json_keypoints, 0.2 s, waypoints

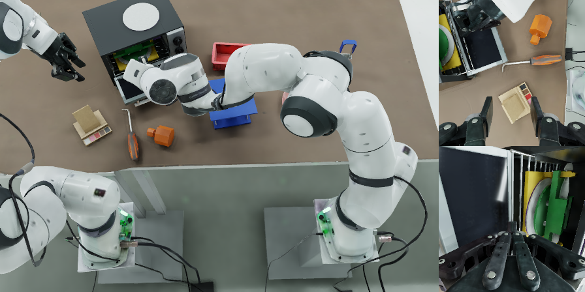R 471 263 106, 69 30 -66, 60 26 75, 2. L 335 406 291, 2 -34 -94, -100 -8 0, 45. Camera -317 18 1165, 42 0 -91, -2 -100 -1
{"right": {"points": [388.5, 226.9, 184.9, 464.8, 260.3, 97.9, 478.0, 265.9, 114.3]}, "left": {"points": [331.9, 446.7, 403.9, 302.6, 403.3, 291.2, 367.1, 408.4, 291.0]}}

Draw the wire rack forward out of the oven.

{"right": {"points": [356.8, 212.8, 185.5, 428.6, 245.2, 94.5, 441.4, 251.0, 108.8]}, "left": {"points": [332.2, 446.6, 404.0, 302.7, 403.3, 291.3, 367.2, 408.4, 291.0]}}
